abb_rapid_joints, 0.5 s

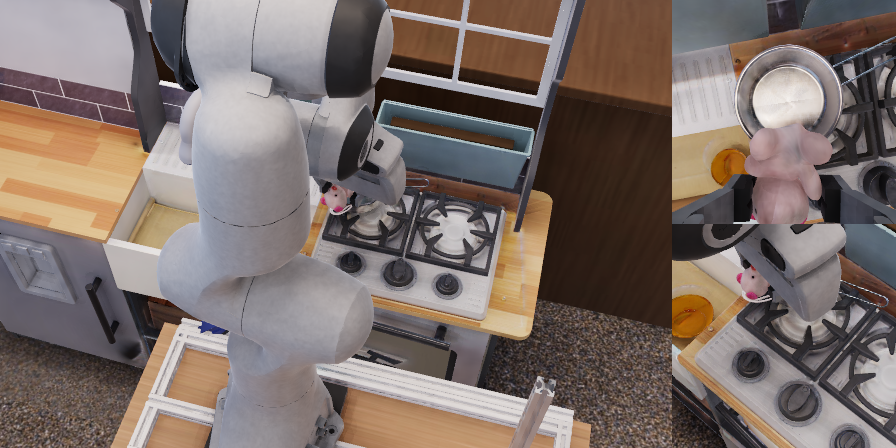R joints -8 2 8 -164 1 164 56, 347 2 89, -3 0 -100, -19 -98 0, 39. Camera -482 -218 1194, 56 16 -81, 26 -96 0
MoveAbsJ [-7.9,1.8,8.3,-164.4,0.6,164.4,55.8], vmax, fine, tool0;
g_MoveTo 39.3;

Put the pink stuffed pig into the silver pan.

MoveAbsJ [-8.7,5.2,7.2,-160.1,-1.3,165.9,53.1], vmax, fine, tool0;
g_MoveTo 35.5;
